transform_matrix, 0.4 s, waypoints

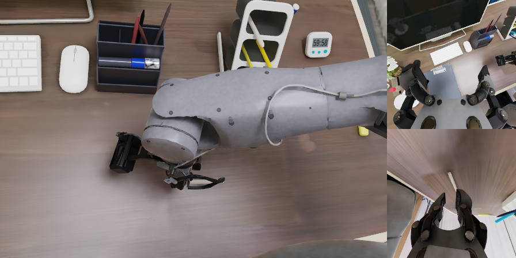R 275 24 72, -16 -21 -96, 93 -35 -8, 23. L 357 450 368, 77 -29 -57, -37 -93 -3, 121. Camera 155 185 802, 27 -24 -93, -12 -97 22
right matrix: 0.324 0.933 -0.159 0.275 0.912 -0.353 -0.211 0.024 -0.253 -0.076 -0.964 0.072; gripper: 0.023
left matrix: 0.523 -0.373 0.766 0.357 -0.240 -0.927 -0.287 0.450 0.818 -0.034 -0.575 0.368; gripper: 0.121

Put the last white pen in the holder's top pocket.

right matrix: 0.064 0.998 -0.019 0.269 0.939 -0.067 -0.337 0.034 -0.338 0.004 -0.941 0.057; gripper: 0.025
